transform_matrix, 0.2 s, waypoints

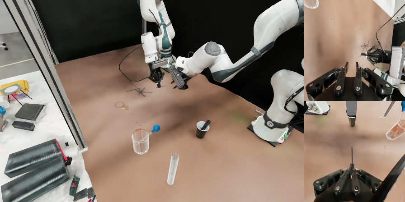R 389 -79 154, 0 44 -90, 100 5 2, 3. L 381 68 244, 4 -57 -82, 0 -82 57, 30. Camera 924 659 789, -41 -64 -65, -84 54 0
right matrix: -0.059 0.998 -0.002 0.389 0.896 0.054 0.440 -0.079 0.440 0.024 -0.898 0.154; gripper: 0.003
left matrix: 0.999 0.002 0.040 0.381 0.024 -0.824 -0.566 0.068 0.032 0.567 -0.823 0.244; gripper: 0.030

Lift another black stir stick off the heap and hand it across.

right matrix: -0.039 0.999 -0.003 0.387 0.863 0.035 0.503 -0.062 0.503 0.018 -0.864 0.159; gripper: 0.000
left matrix: 0.999 0.005 0.034 0.383 0.024 -0.793 -0.609 0.056 0.024 0.609 -0.793 0.241; gripper: 0.029
